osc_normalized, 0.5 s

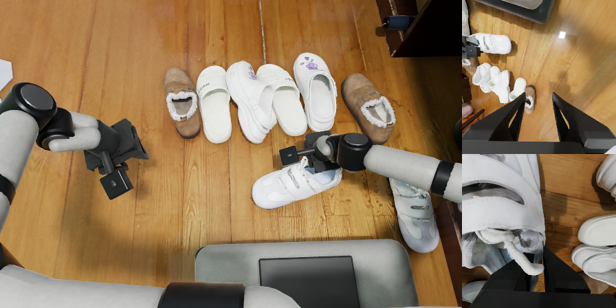R 415 -81 85, 7 6 -100, 99 14 7, 15. L 357 348 294, 0 -33 -94, -32 89 -31, 48. Camera 75 167 977, 39 -3 -92, -5 -100 1

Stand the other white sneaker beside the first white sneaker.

[-0.078, -0.148, 0.027, 0.009, 0.017, 0.495, 1.00, 0.000, 0.000, 0.000, 0.000, 0.000, 0.000, -0.07]
